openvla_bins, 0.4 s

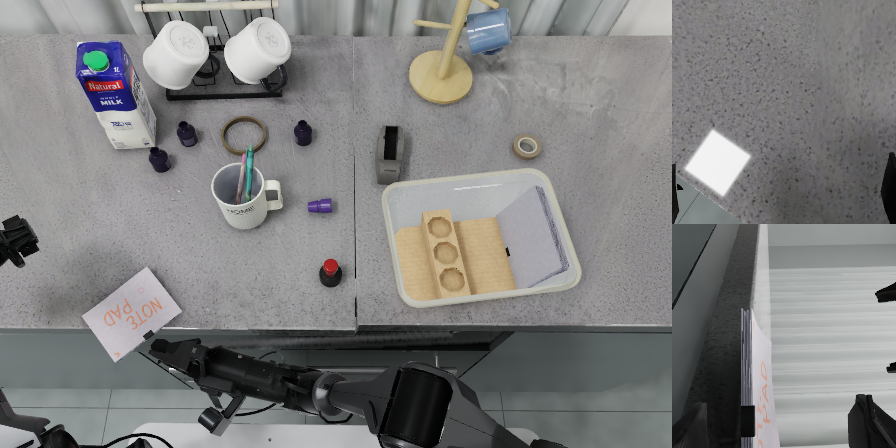R -262 201 822, -97 -23 9, 2 -43 -90, 56. L -480 45 740, -28 5 96, 83 -48 27, 84. Camera 849, 1 -44 -90

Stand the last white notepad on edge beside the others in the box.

96 121 139 126 130 125 145 128 128 128 128 128 128 216
